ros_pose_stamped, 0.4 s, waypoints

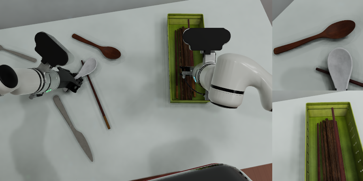R 423 -209 61, 49 -13 -86, -25 -97 0, 5. L 497 123 15, 35 -37 -86, -83 -55 -10, 17. Camera 110 33 781, 37 -9 -92, -24 -97 0
right_pose: {position: {x: 0.4231, y: -0.2093, z: 0.0608}, orientation: {x: 0.957, y: -0.122, z: 0.260, w: 0.032}}
right_gripper: {position: 0.0055}
left_pose: {position: {x: 0.4968, y: 0.1231, z: 0.0151}, orientation: {x: 0.843, y: -0.469, z: 0.251, w: 0.079}}
left_gripper: {position: 0.0172}

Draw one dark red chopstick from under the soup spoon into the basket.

right_pose: {position: {x: 0.4207, y: -0.2073, z: 0.0347}, orientation: {x: 0.958, y: -0.122, z: 0.258, w: 0.031}}
right_gripper: {position: 0.0182}
left_pose: {position: {x: 0.4972, y: 0.1233, z: 0.0145}, orientation: {x: 0.843, y: -0.468, z: 0.251, w: 0.080}}
left_gripper: {position: 0.0139}
